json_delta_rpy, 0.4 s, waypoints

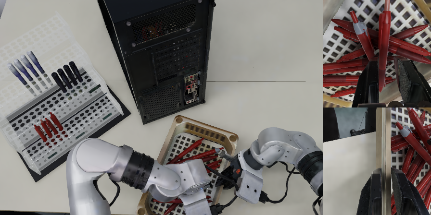R 213 -76 76, -33 56 -76, 29 83 49, 9. L 190 17 93, 5 12 -99, -39 92 9, 18. Camera 20 3 868, 45 8 -89, 5 -100 -7

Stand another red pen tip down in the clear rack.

{"right": {"grip": 0.00}, "left": {"position": {"x": 4.7, "y": 3.6, "z": -11.9}, "rotation": {"roll": 2.5, "pitch": -1.5, "yaw": -1.5}, "grip": 0.21}}
